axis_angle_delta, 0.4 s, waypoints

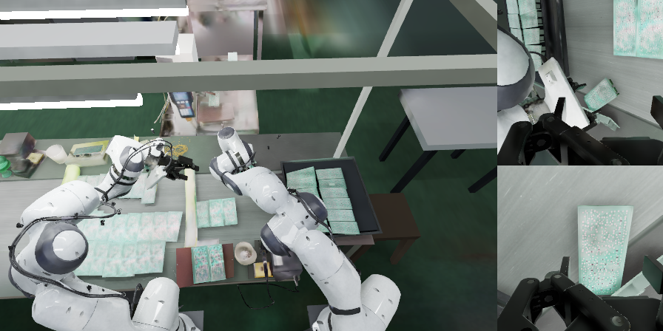R 690 41 68, 11 -14 -98, 71 70 -2, 78. L 571 243 240, 0 -76 -65, -1 65 -76, 88. Camera -88 40 1250, 57 -3 -82, -4 -100 0

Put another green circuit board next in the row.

right position: 0.5 -0.4 -5.1; rotation: 0.66 -0.75 -0.01 1.0; gripper: 7.8
left position: 0.0 0.0 0.0; rotation: 0.98 0.10 -0.18 0.1
